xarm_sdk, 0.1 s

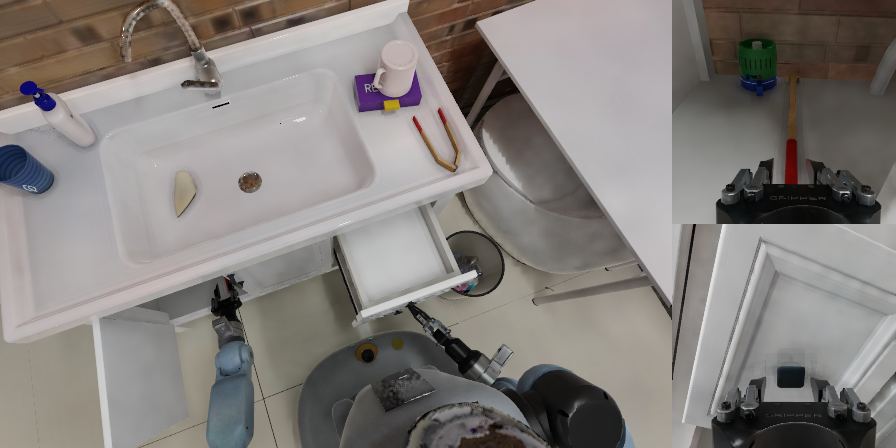R 214 -141 348, 91 40 -15, 0 -36 -93, 50. L 505 362 80, 85 4 -53, 5 -100 0, 36. Camera 201 73 1339, 28 -10 -95, -34 -94 0
right.set_servo_cartesian([214.1, -141.0, 348.4, -99.4, -18.8, -63.4])
right.set_gripper_position(407)
left.set_servo_cartesian([505.5, 361.9, 80.0, 180.0, -58.1, 2.9])
left.set_gripper_position(298)

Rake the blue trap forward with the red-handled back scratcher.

right.set_gripper_position(412)
left.set_servo_cartesian([509.7, 357.3, 72.1, 179.9, -58.0, 2.9])
left.set_gripper_position(295)
